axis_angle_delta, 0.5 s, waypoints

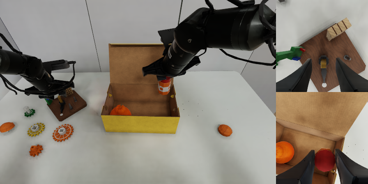R 402 -101 202, 54 10 -84, 23 -97 4, 34. L 454 317 71, 40 10 -91, 23 -97 0, 41. Camera 15 -16 491, 73 1 -68, -1 -100 -2

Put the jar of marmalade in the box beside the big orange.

right position: 2.5 13.1 -1.0; rotation: 0.03 0.29 0.96 12.0; gripper: 0.0
left position: 0.0 0.0 0.0; rotation: 0.02 1.00 0.03 0.1; gripper: 4.2
